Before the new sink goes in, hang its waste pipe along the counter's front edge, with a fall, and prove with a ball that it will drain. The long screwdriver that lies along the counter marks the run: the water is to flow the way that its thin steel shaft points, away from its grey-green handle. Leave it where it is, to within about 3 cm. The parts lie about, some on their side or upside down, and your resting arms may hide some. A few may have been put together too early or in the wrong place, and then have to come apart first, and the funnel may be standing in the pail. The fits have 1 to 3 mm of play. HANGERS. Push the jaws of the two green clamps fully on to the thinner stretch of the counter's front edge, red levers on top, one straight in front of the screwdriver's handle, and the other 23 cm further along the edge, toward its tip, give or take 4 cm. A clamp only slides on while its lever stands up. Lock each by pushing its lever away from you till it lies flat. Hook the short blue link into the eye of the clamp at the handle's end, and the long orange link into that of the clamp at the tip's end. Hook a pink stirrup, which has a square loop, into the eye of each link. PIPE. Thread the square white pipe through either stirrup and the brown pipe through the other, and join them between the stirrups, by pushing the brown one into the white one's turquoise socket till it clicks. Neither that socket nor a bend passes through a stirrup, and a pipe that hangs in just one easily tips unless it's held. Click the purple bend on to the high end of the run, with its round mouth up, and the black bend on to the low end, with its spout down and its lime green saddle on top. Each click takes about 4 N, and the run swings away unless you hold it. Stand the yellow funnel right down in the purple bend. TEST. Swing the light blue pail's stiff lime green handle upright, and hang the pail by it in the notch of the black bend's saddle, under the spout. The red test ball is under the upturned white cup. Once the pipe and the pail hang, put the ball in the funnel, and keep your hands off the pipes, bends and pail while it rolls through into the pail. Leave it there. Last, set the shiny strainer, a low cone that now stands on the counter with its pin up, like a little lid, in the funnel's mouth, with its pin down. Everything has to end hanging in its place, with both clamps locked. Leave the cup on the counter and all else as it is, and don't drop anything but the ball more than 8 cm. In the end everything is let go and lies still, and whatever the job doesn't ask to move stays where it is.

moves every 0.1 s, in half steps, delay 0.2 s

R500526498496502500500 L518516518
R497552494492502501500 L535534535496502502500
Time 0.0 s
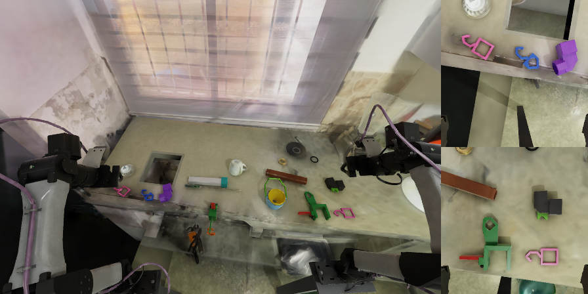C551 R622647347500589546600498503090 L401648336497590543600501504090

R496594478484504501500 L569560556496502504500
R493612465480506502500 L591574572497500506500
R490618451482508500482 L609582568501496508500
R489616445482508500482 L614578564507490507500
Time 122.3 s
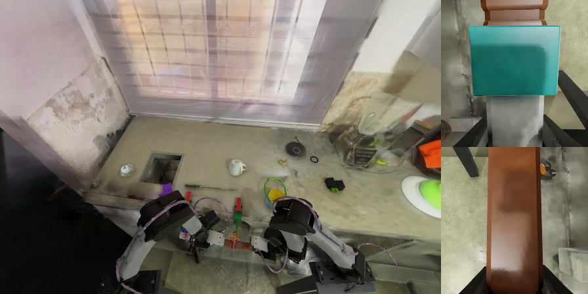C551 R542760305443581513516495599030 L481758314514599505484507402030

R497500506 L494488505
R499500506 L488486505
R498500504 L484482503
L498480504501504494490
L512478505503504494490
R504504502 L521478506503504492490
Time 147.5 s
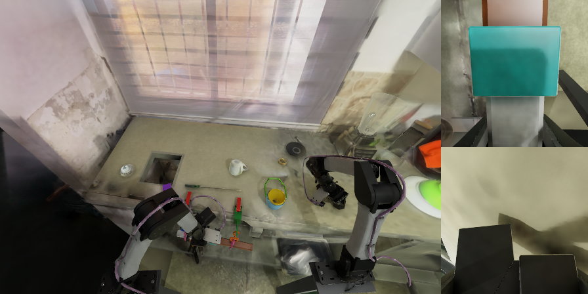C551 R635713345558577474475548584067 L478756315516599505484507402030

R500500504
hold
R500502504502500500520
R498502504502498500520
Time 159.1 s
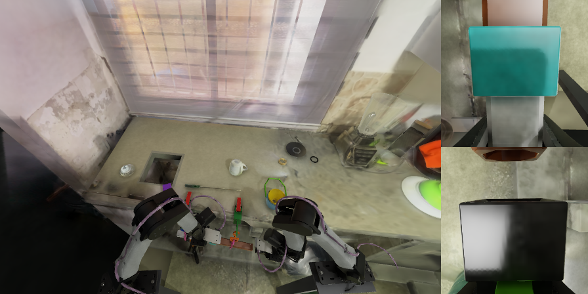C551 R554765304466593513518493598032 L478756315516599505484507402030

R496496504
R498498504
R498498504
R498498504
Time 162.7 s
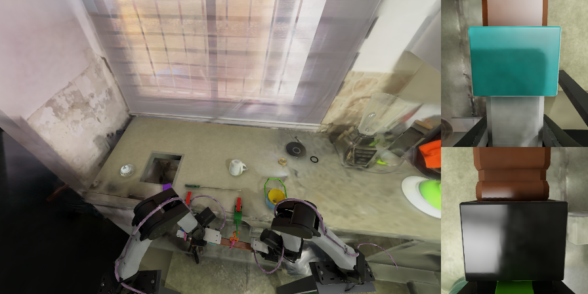C551 R549765305464592515518491598032 L478756315516599505484507402030

R490500501
hold
hold
hold
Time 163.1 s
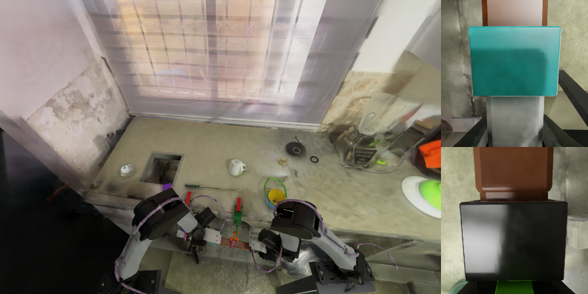C551 R547765305463592515518491598032 L478756315516599505484507402030

hold
R492496501 L502500500
R484492503500500502490
R476490504500500504490 L506500501
R470488507501500506490 L508498501502502498490
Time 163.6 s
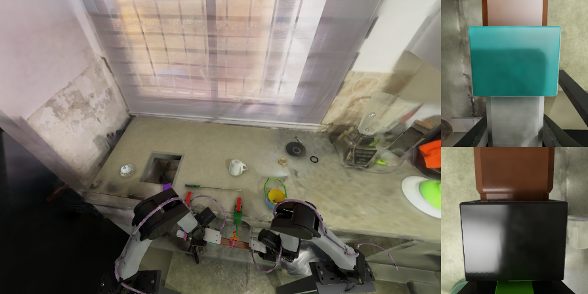C551 R546765305464592515518491598032 L478756315516599504484507402030

R467484509503500508490 L512496503502502496490
R463482511503500510490 L516496505501502494490
R449476517505500516490 L525492506503502492490
R438470522508498519490 L535490509503504488490
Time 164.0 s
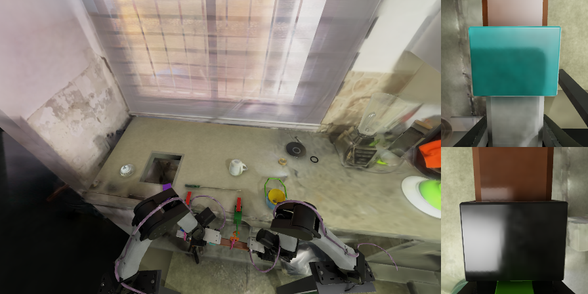C551 R545765305464592515518491598032 L478756315515599504484507402030

R426462527508498525490 L543486510505504484490
R416454530511498531490 L551482513504504480490
R424456527511498529490 L551482513504504480490
R432458524509498527490 L551482513504504480490
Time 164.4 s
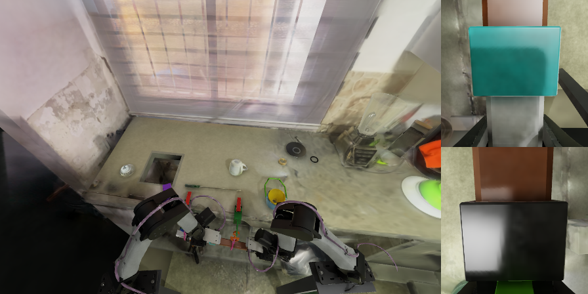C551 R543765306463592515518491598032 L478756315515599505484507402030

R432458524509498527490 L551482513504504480490
R430458524509498527490 L551482513504504480490
R430458524509498527490 L551482513504504480490
R430458524509498527490 L551482513504504480490
R430458524511498527490 L549484514504504482490
R430458524511498527490 L547484512504504482490
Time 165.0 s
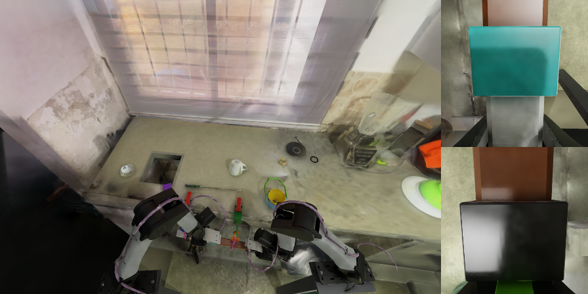C551 R542765306463592515518491598032 L478756316515599505484507402030

R430458524511498527490 L547484512504504482490
R430458524509498529490 L545484512504504482490
R428458523509498529490 L545484512504504482490
R449470517506498522490 L531490507503502488490
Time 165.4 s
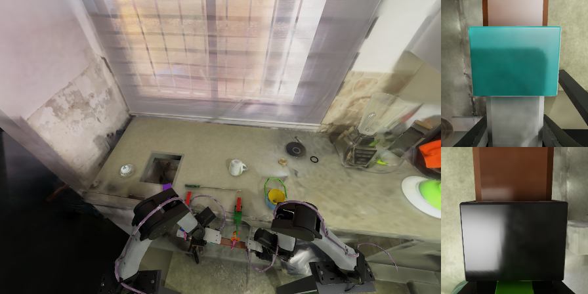C551 R543765306464592515518491598032 L478756316516599505484507402030

R471482509503498512490 L514494505501500494490
R486488505503500508490 L504498504500500498490
R500496500500500502490 L496502500500498502490
R493492507504496504490 L502500498502496500490
R485488515508492503490 L506496495506494497490
R490490519510490501490 L503496492510490499490
R494490523512488499490 L499496488512486501490
R494490527514486497490 L495496490514484503490
R495490529516486497490 L489494493514482505490
R492490525514488499490 L490494499512486503528
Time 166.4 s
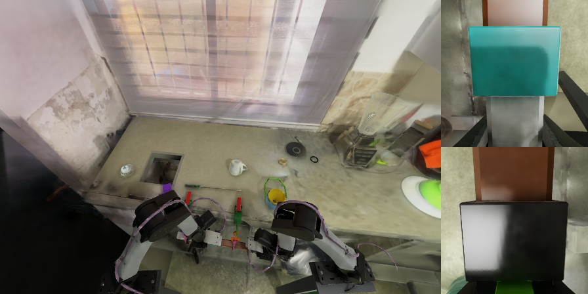C551 R544765306466593515514490598032 L479757313515598508487510401030

R494492519510492499490 L490496503508488503528
R495494514508494501490 L482498504507492505518
R505498508504496498490 L457510496501492516500
R508500503 L447516491500492520500
